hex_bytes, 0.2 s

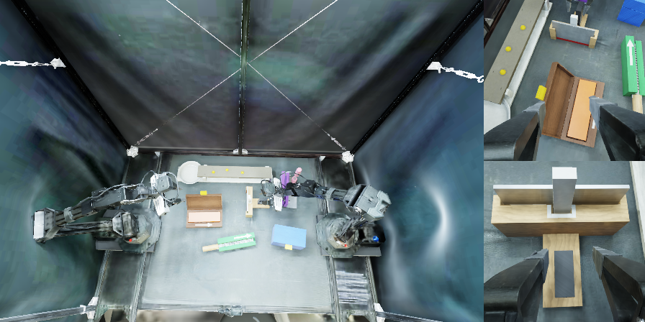R 111 1169 375, -73 68 4, 2 -3 100, 39. L -222 939 316, 72 65 25, 32 1 -95, 40. Camera 1239, 1 90 44, 100 -2 0

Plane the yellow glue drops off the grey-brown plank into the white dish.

7CA8068358088068085A47F48047E57F981B8065B2
